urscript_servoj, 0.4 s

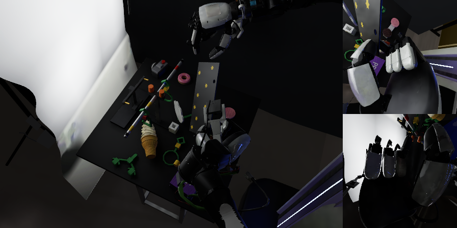R joints 1 -31 40 -32 -14 -23, 420 -160 223, -1 70 -71, -96 -21 -18, 31, tips 36 99 71, 38 44 76, 22 74 7, 37 72 -7, 50 71 -23. L joints 14 -46 46 -50 65 -121, 330 52 152, 65 -40 -64, -73 -55 -40, 2, tips 26 -84 73, 25 -54 75, 19 -76 9, 34 -74 0, 49 -77 -18. Camera 273 443 832, 21 -50 -84, -92 -40 0
servoj([0.0236, -0.5474, 0.6955, -0.5524, -0.2360, -0.4007]) # right
rq_move(171) # right
set_thumb([0.036, 0.099, 0.071]) # right
set_index([0.038, 0.044, 0.076]) # right
set_middle([0.022, 0.074, 0.007]) # right
set_ring([0.037, 0.072, -0.007]) # right
set_little([0.050, 0.071, -0.023]) # right
servoj([0.2390, -0.8109, 0.8022, -0.8733, 1.1391, -2.1068]) # left
rq_move(248) # left
set_thumb([0.026, -0.084, 0.073]) # left
set_index([0.025, -0.054, 0.075]) # left
set_middle([0.019, -0.076, 0.009]) # left
set_ring([0.034, -0.074, 0.000]) # left
set_little([0.049, -0.077, -0.018]) # left

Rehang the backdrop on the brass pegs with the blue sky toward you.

servoj([-0.2059, -0.5953, 0.8314, -0.8808, 0.2886, 0.0148]) # right
rq_move(197) # right
set_thumb([0.036, 0.096, 0.070]) # right
set_index([0.038, 0.045, 0.076]) # right
servoj([0.2969, -0.7580, 0.7315, -0.9645, 1.0424, -2.1757]) # left
rq_move(255) # left
set_thumb([0.026, -0.084, 0.074]) # left
